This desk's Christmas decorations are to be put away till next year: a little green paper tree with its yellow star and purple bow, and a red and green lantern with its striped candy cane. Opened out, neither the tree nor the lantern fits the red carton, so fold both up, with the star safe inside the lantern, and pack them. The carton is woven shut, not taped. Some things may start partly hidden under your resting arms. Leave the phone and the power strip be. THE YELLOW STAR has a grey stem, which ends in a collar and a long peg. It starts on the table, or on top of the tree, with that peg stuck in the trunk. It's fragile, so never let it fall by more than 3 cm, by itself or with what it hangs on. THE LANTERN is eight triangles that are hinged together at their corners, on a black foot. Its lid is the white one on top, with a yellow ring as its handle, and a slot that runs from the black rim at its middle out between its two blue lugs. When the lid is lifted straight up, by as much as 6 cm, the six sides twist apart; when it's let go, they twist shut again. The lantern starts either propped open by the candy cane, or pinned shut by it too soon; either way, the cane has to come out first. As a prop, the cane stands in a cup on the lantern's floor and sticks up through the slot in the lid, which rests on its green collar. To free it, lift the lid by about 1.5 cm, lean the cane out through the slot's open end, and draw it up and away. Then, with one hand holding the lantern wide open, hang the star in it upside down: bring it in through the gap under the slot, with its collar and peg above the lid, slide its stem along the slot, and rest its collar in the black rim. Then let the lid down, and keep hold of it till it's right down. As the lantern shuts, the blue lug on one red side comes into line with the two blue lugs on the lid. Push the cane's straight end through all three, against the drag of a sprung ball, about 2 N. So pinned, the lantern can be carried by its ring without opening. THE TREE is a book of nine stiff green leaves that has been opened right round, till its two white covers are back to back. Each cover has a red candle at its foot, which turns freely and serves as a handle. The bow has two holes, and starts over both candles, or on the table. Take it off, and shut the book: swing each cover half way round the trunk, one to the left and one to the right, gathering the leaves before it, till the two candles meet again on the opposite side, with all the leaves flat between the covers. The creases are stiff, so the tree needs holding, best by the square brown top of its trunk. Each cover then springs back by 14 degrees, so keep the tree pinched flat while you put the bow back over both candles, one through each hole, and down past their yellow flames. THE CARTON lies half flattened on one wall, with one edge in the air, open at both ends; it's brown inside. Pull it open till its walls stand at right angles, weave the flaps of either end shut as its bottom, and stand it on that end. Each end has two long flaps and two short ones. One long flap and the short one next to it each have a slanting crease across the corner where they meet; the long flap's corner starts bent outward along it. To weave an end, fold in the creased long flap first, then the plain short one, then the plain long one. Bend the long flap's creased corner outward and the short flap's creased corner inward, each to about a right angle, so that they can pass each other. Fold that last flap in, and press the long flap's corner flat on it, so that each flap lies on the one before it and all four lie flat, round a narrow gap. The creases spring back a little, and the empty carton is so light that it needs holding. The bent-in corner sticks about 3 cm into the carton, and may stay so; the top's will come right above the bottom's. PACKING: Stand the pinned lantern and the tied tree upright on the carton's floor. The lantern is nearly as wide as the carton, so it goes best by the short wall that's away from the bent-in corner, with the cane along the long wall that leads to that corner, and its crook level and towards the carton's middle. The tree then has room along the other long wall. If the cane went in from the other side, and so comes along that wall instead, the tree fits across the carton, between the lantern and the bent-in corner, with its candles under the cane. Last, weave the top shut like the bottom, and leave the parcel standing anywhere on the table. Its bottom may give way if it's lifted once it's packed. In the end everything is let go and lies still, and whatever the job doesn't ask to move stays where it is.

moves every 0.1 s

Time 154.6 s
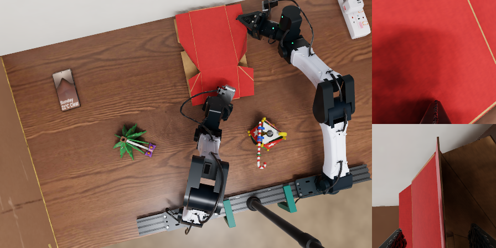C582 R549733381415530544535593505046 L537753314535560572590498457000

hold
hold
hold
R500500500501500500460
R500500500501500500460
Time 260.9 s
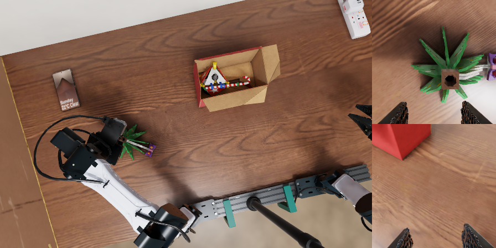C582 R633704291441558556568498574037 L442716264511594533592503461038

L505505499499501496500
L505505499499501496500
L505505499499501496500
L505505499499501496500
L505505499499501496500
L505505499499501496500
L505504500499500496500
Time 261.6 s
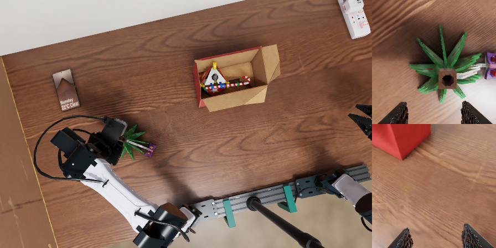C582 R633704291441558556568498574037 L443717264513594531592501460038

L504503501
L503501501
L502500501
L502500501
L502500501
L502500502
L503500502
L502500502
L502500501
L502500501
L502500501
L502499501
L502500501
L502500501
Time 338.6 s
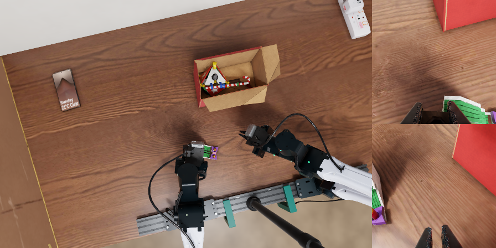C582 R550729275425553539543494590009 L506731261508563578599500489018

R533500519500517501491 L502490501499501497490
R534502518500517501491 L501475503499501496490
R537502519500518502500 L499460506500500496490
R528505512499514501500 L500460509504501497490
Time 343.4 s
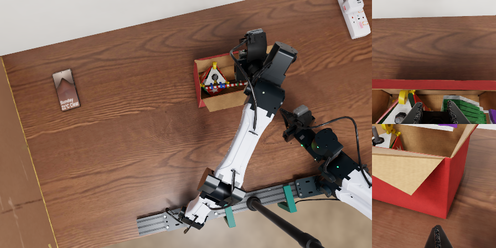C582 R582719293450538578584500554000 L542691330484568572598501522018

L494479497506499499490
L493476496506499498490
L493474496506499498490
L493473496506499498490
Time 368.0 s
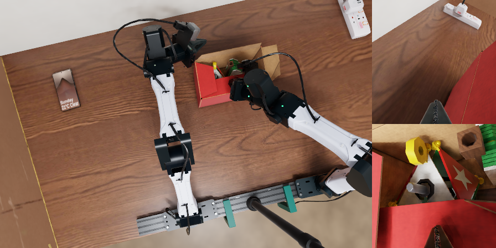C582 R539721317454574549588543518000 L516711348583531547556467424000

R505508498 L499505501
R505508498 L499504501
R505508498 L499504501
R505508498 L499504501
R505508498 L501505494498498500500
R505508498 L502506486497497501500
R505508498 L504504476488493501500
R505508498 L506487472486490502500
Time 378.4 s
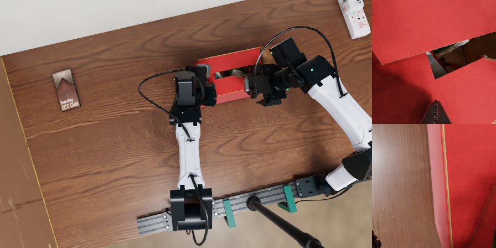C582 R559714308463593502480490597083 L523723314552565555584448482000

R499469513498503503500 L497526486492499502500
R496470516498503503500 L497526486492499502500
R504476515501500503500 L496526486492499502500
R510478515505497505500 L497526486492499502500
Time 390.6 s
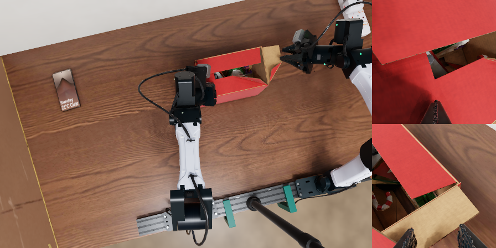C582 R581710339422557526537508593027 L523723314552565555584448482000

R523508495491506519484 L497526486492499502500
R518508495493504517493 L496526486492499502500
R513508496494502514500 L497526486492499502500
R510510496494502512484 L497526486492499502500
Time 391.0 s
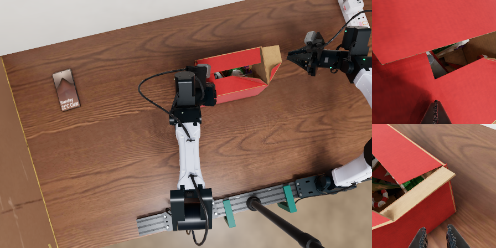C582 R587714339417548529541519589009 L523723314552565555584448482000

R509511497495501510484 L497526486492499502500
R508511496495501509500 L496526486492499502500
R507509496496501508500 L496526486492499502500
R506508496497501507500 L497526486492499502500
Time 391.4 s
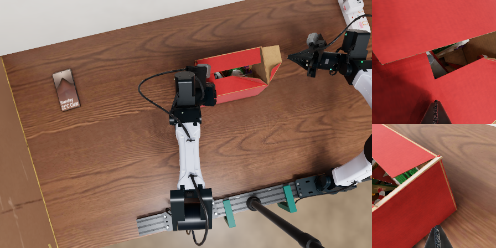C582 R589717340415544529542524587000 L523723314552565555584448482000

R506507496497501507500 L497526486492499502500
R507507496497500506500 L497526486492499502500
R507508496497500506500 L496526486492499502500
R506505497498500505500 L496526486492499502500
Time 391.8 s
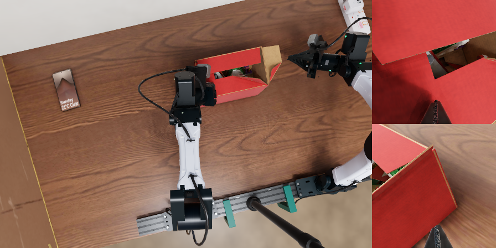C582 R590720340414542529543529586000 L523723314552565555584448482000

R505503496499500505500 L497526486492499502500
R504500496500500504500 L497526486492499502500
R504500496500499503500 L496526486492499502500
R503499496 L496526486492499502500
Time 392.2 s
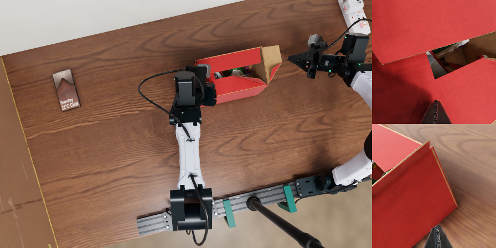C582 R590721340413541529543530585000 L523723314552565555584448482000

R503498496 L497526486492499502500
R503498497 L497526486492499502500
R503498497 L496526486492499502500
R503498496 L497526486492499502500
R503498496 L497526486492499502500
R503498497 L496526486492499502500
R503498496 L496526486492499502500
R503498496 L496526486492499502500
R503498496 L497526486492499502500
R503498496 L497526486492499502500
R503498497 L496526486492499502500
R503499497 L496526486492499502500
R502500497 L497526486492499502500
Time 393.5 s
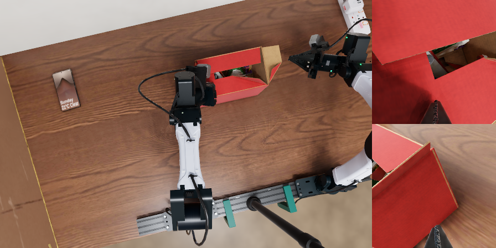C582 R591720340413539529542531585000 L523723314552565555584448482000

R501501497 L497526486492499502500
R501501497 L496526486492499502500
R501501497 L496526486492499502500
R501501497 L497526486492499502500
R501501498 L496526486492499502500
R501501498 L496526486492499502500
R501501498 L497526486492499502500
R501501498 L497526486492499502500
R485485500503499500500 L496526486492499502500
R469469503506499498500 L496526486492499502500
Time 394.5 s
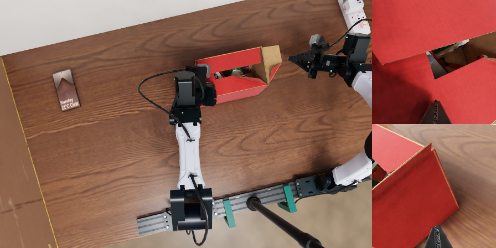C582 R590720340412539529542531586000 L523723314552565555584448482000

R466483502502500498500 L497526486492499502500
R467499500498501498500 L496526486492499502500
R483502502498503499500 L496526486492499502500
R487508504497503499500 L496526486492499502500
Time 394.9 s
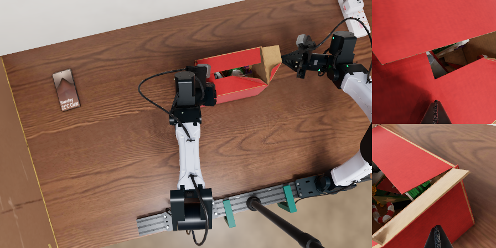C582 R580720339412539526539530587000 L523723314552565555584448482000

R486512507498503499500 L496526486492499502500
R483504512501502499500 L496526486492499502500
R481497513502502499500 L497526486492499502500
R483481509503502499500 L497526486492499502500
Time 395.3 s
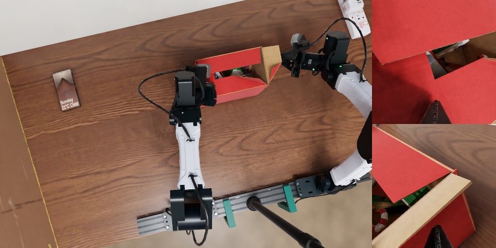C582 R576722341412539527540531586000 L523723314552565555584448482000

R486467506504502499500 L497526486492499502500
R485462505504502499500 L496526486492499502500
R483459505506502500500 L496526486492499502500
R481456502506503499500 L496526486492499502500
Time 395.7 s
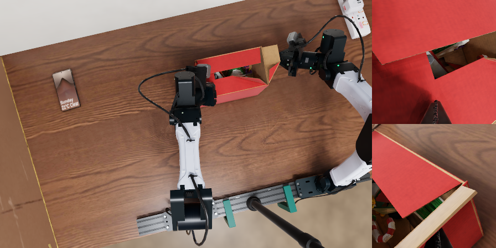C582 R573720340413541526541533585000 L523723314552565555584448482000

R481456499505504498500 L497526486492499502500
R480459499500508495500 L496526486492499502500
R477461500496511492500 L497526486492499502500
R476469503493514490500 L497526486492499502500
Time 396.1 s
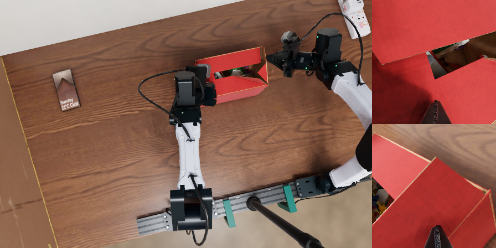C582 R568717338418551527549538578000 L523723314552565555584448482000

R476475505493516489500 L497526486492499502500
R478482506492517488500 L496526486492499502500
R480488506490517488500 L497526486492499502500
R483492507490518488500 L496526486492499502500
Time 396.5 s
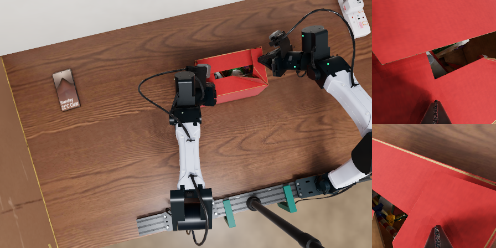C582 R562716336428564527562541567000 L523723314552565555584448482000

R486499509489518487500 L496526486492499502500
R490506511488519486500 L497526486492499502500
R492509511488519486500 L497526486492499502500
R493511511491517488500 L496526486492499502500
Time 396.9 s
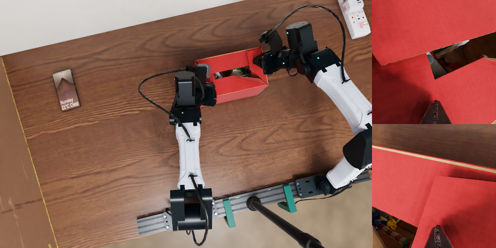C582 R558719336444579524578541547000 L523723314552565555584448482000

R494512510494515489500 L496526486492499502500
R498520508497511492500 L497526486492499502500
R500527505499507494500 L497526486492499502500
R500525504500504495500 L496526486492499502500
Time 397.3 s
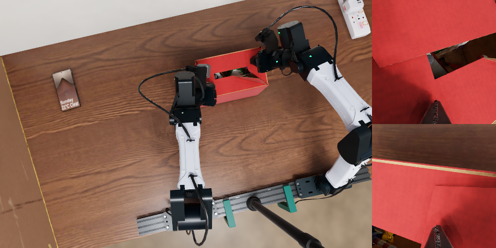C582 R557721337449582525583540540000 L523723314552565555584448482000

R502525500498503495500 L496526486492499502500
R502502497498511492500 L497526486492499502500
R501480495498518490500 L497526486492499502500
R501469495498524488500 L496526486492499502500
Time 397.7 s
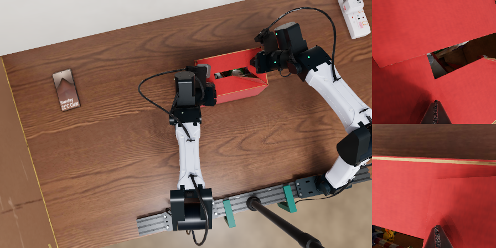C582 R557721335456587524588536531000 L523723314552565555584448482000

R499460499500526488500 L496526486492499502500
R499449505504528490500 L497526486492499502500
R499447508506528491500 L497526486492499502500
R501450498507526493500 L497526486492499502500
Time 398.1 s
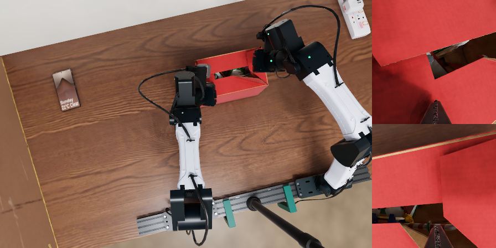C582 R556708331473592528596526509000 L523723314552565555584448482000

R501452490508524494500 L496526486492499502500
R501469479507518496500 L496526486492499502500
R499482474508512499500 L497526486492499502500
R502492466506508499500 L496526486492499502500
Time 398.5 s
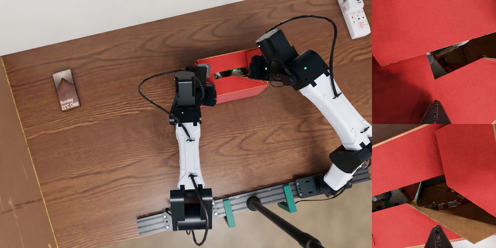C582 R556705322482594530598520497000 L523723314552565555584448482000

R504488474507506500500 L496526486492499502500
R505486474507506502500 L496526486492499502500
R506488473506506503500 L497526486492499502500
R506488475505505503500 L497526486492499502500
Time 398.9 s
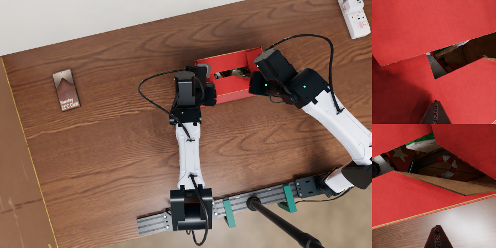C582 R557707312483594530598520494000 L523723314552565555583448482000

R504494486506504502500 L496526486492499502500
R503500497506504501500 L496526486492499502500
R504506500505504500500 L496526486492499502500
R503503501505503499500 L496526486492499502500
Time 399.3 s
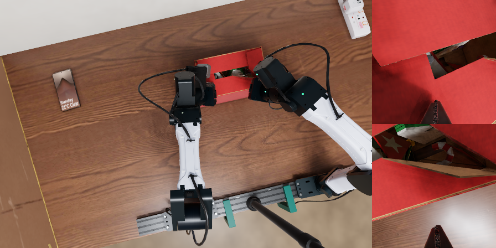C582 R557712309483594529598520492000 L523723314552565555583448482000

R503499502506502500500 L497526486492499502500
R501495504507502501500 L496526486492499502500
R502495504507502500500 L496526486492499502500
R502493504507502501500 L496526486492499502500
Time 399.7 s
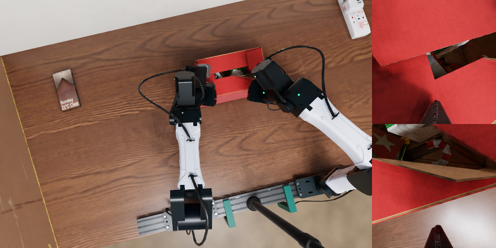C582 R557716309483594529598520491000 L523723314552565555583448482000

R502493505507502501500 L496526486492499502500
R503493505507502501500 L496526486492499502500
R503490505507502501500 L497526486492499502500
R503488504507502501500 L496526486492499502500
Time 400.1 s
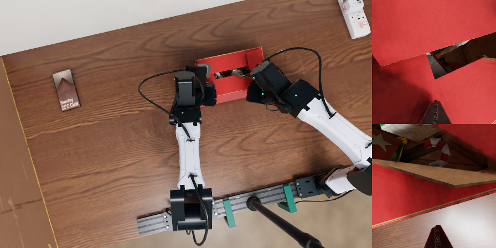C582 R557719309483594529598520491000 L523723314552565555583448482000

R502485504507502501500 L496526486492499502500
R501484504507502501500 L497526486492499502500
R501483504507502501500 L497526486492499502500
R502483504507502501500 L496526486492499502500
R502483504507502501500 L496526486492499502500
R502483504507502501500 L497526486492499502500
R502483504507502501500 L496526486492499502500
R502483504507502501500 L496526486492499502500
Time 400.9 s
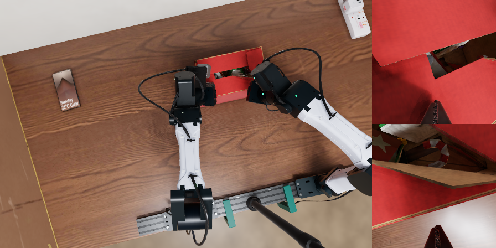C582 R558718309483594531598520491000 L523723314553565555583448481000

R502485504506502501500 L497526486492499502500
R501490503504501500500 L497526486492499502500
R500497502 L496526486492499502500
L496526486492499502500
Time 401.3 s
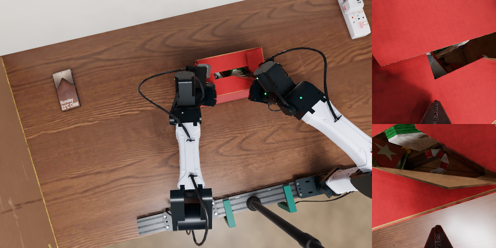C582 R559715310483592535597521491000 L523723314553565555583448481000

L496526486492499502500
R498499501 L497526486492499502500
L496526486492499502500
R498499500 L496526486492499502500
R498499500 L497526486492499502500
R498499500 L497526486492499502500
R498499500 L496526486492499502500
R498499500 L496526486492499502500
R498499500 L497526486492499502500
R498499500 L497526486492499502500
L496526486492499502500
L496526486492499502500
L496526486492499502500
R498500512500500502500 L496526486492499502500
R497500522 L496526486492499502500
R500502525499499502500 L497526486492499502500
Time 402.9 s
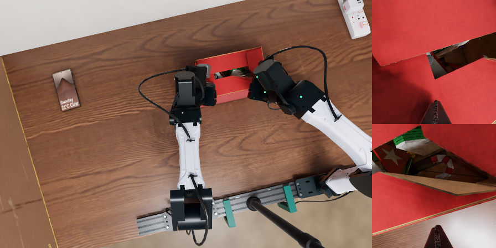C582 R558713313482591536597523491000 L523723314553565555583448481000

R506508524496499500500 L496526486492499502500
R508510522496498499500 L496526486492499502500
R506508522496498499500 L497526486492499502500
R503511523498497500500 L497526486492499502500
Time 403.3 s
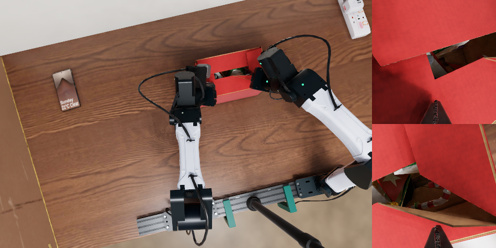C582 R560714320483592536597522490000 L523723314553565555583448481000

R502513525499497501500 L496526486492499502500
R504527518497497500500 L496526486492499502500
R507537511495498499500 L496526486492499502500
R507540504494498498500 L496526486492499502500
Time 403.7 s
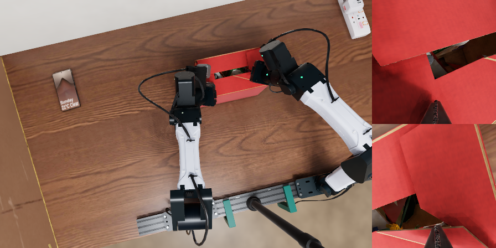C582 R560717326481590538597524491000 L523723314553565555583448481000

R508544498493498497500 L496526486492499502500
R501544492493496497500 L497526486492499502500
R495543488493495497500 L497526486492499502500
R496538487492495497500 L496526486492499502500
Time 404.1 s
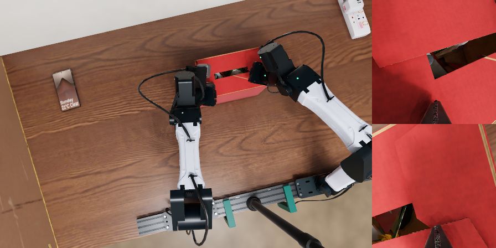C582 R559721327480589540596525492000 L523723314553565555583448481000

R501537486491496496500 L496526486492499502500
R502536485490496495500 L497526486492499502500
R502536485490496495500 L497526486492499502500
R507512487492498496500 L494505484494499502500
R512488489493499497500 L492483482496499501500
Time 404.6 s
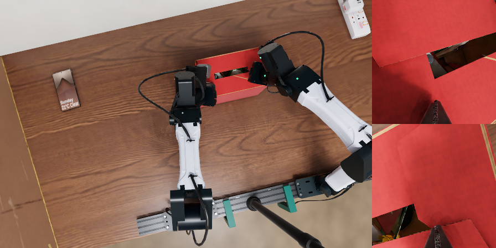C582 R560721326481590538597524491000 L524723312553566554583448483000

R514468489495499498500 L490467480
R511451494499499502500 L488454484502500502500
R509455494503497503514 L481457481506500502514
R511466490503495503507 L477466474506500502514
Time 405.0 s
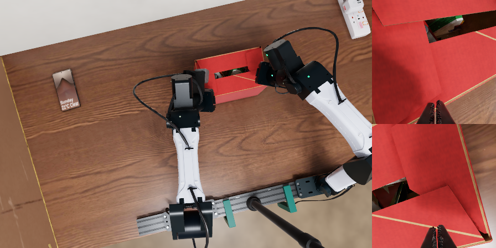C582 R563711322483592535597521491006 L521716305552570549584447488008

R511481488501494501500 L480478473504501501511
R509490490502490500508 L481489468503502500521
R508495491504487500511 L479496463502503500521
R507497491505486500506 L479497462502503500510
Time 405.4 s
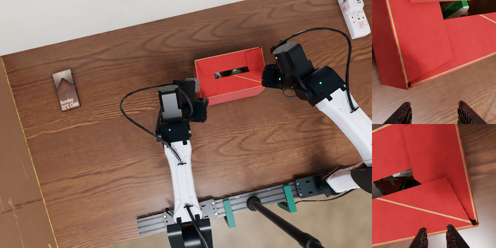C582 R565706320480590538598522498016 L514713297550571550584448489033

R507497489506484500512 L479492462504503500521
R508498487506483500512 L480492460504503500521
R509500486504484499506 L481493462504503500510
R509500485505483499513 L479496465504504500521
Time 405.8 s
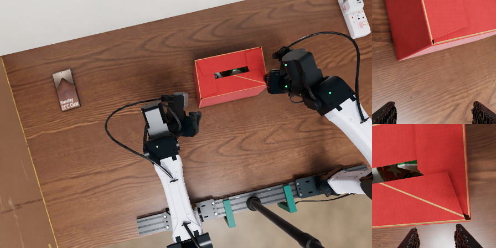C582 R567704317474587543596521516030 L505712285549571550585448490059

R508501486505483499513 L478499467504504500521
R508502485505483499506 L479502469504504501510
R506502490503488499500 L489500479505504501500
R506502487504485499512 L498497487505505501500
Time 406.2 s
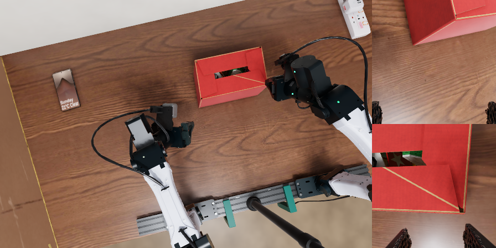C582 R569702314469584545594519530042 L498713278549572550585449490074

R508502485505482499512 L503496491504504500500
R507502486504485499506 L503496492503502499500
R506500486505484500512 L502496493503501499500
R505502487505484500512 L503496493503501498500
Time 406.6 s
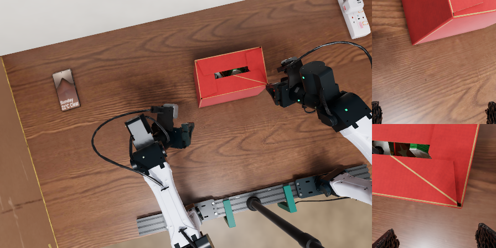C582 R570701311464581546589516542057 L499713278549572549585449488074

R506504486504485499506 L502496493503501498500
R503503489502488500500 L502496493502501498500
R503504490502489500513 L502497493
R504505490503489499512 L503497493
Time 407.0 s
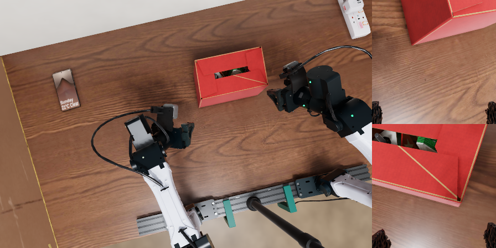C582 R572700307459579546584513553071 L499713277550571549585449487074

R505505489503488499506 L502497493
R505503489504488499500 L502497493
R504504491503489499500 L503497493
R503505493501492500500 L503497493
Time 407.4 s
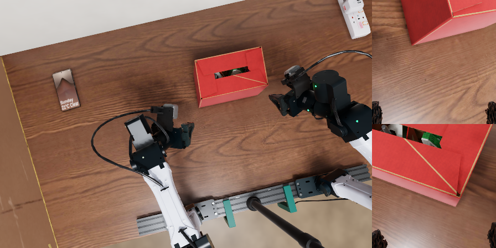C582 R573700305456577546580509560074 L499713277550571549585449487074

R502506496499495500500 L502497493
R501507497498496500500 L503497493
R501507497498497501500 L503497493
R501506497498497501500 L503497493
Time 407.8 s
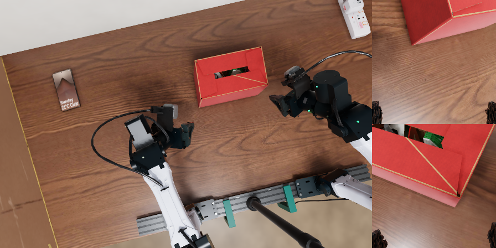C582 R573699305455577546578508562074 L499713277550571549585449487074

R501507497498498501500 L503497493
R501507497498498501500 L503497493
R501507497498498501500 L502497494
R501507497498498501500 L501498496
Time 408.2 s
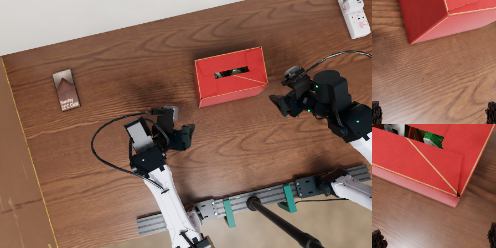C582 R573699305455577546578508562074 L499712276551570550585449486074

R501507497498498501500 L501499498
R501507496498498501500
R501506496498498501500
R501506497498498501500
R501506497498498501500
R501506497498498501500
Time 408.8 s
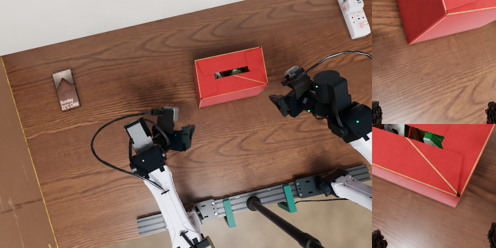C582 R573700305455577546578508562074 L499712276551570550584448486074

R501506497498498501500
R501506497498498501500
R501505497
R500502498
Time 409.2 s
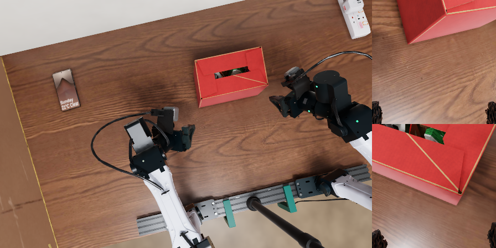C582 R573701304454577545577509563074 L499712276551570550584448486074

hold
hold
hold
hold
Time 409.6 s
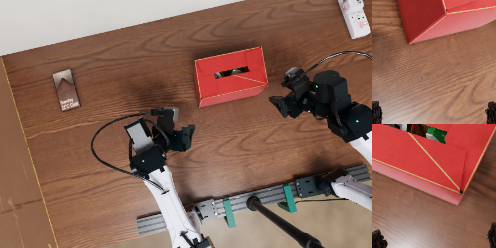C582 R573701304454577544577510563074 L499712276551570550584448486074

hold
hold
hold
hold
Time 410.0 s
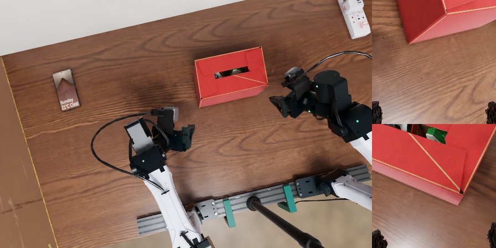C582 R573701304454577544577510563074 L499712276551570550584448486074

hold
hold
hold
hold
